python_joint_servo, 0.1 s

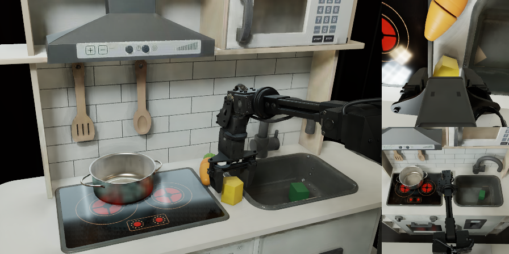R joints 1 8 4 0 77 0, 330 3 100, 1 1 -100, 1 -100 -1, 50. Camera -187 336 455, 83 -40 -38, -42 -91 3
arm.servo_j([0.017, 0.148, 0.067, -0.005, 1.347, -0.001])
arm.gripper.move(0.050)

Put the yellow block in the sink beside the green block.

arm.servo_j([0.017, 0.156, 0.096, -0.006, 1.311, 0.000])
arm.gripper.move(0.010)
